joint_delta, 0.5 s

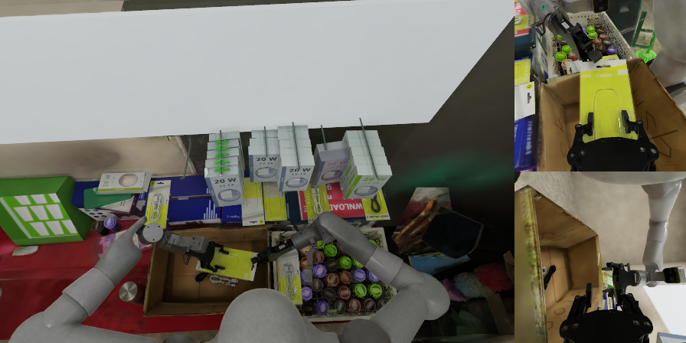R joints 52 52 -69 -103 -19 -62 11, 269 20 260, -35 92 -16, 5 19 98, 35. L joints 52 111 -36 -109 -64 -9 -65, 282 142 250, -22 -80 -56, -97 26 1, 45. Camera 71 11 1237, 49 -1 -87, -5 -100 -2

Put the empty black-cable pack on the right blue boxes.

R510501489503496502493501 L507496489500502502498493
